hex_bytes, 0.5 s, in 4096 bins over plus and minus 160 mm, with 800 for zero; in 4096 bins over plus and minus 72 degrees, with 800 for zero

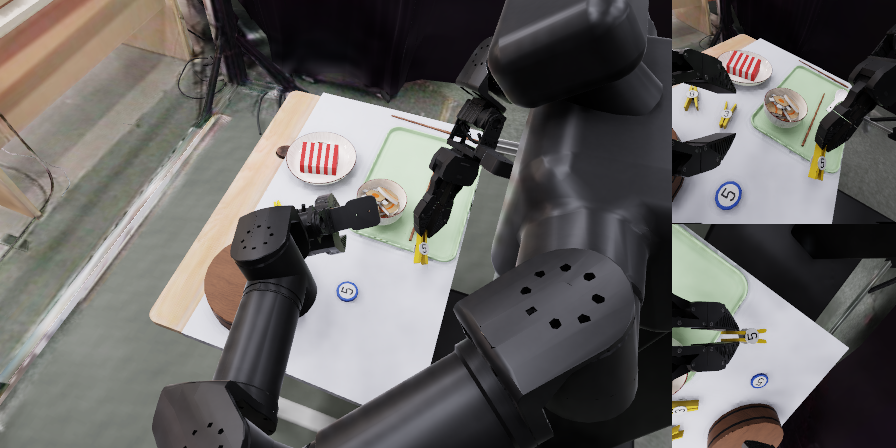R 187 820 564, -34 80 -50, -89 -45 -11, 15. L -1 752 533, 20 75 63, 21 60 -77, 55. Camera 909, 0 82 58, 100 0 0

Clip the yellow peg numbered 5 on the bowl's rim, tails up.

5EE9965B785A70D49FE3A58E8F15828077F77F6751
